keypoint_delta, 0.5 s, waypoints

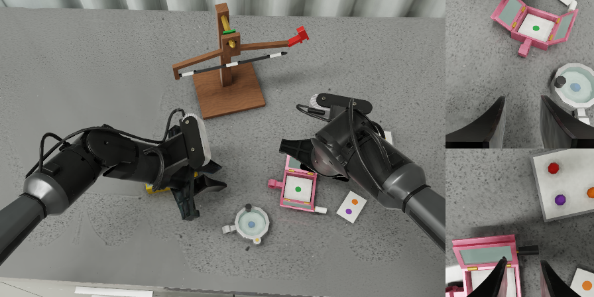R 145 648 310, 7 95 29, 95 2 -30, 24. L -43 632 281, 68 72 14, 20 0 -98, 26. Camera 715, -4 88 47, 100 4 0

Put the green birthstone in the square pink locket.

R613520544533497508517495494 L500500500501500496499500504
